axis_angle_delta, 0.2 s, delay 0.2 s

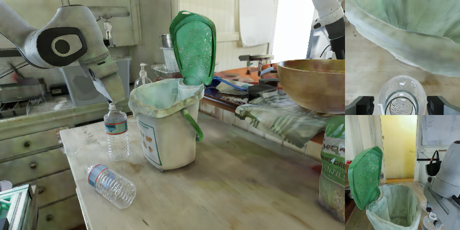R 391 158 185, 25 4 -97, 13 -99 -1, 56. Camera 295 -513 383, 37 86 -35, 91 -41 -4

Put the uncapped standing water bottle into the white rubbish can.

position: -0.1 -0.1 0.1; rotation: -0.20 -0.02 -0.98 0.5; gripper: 1.7
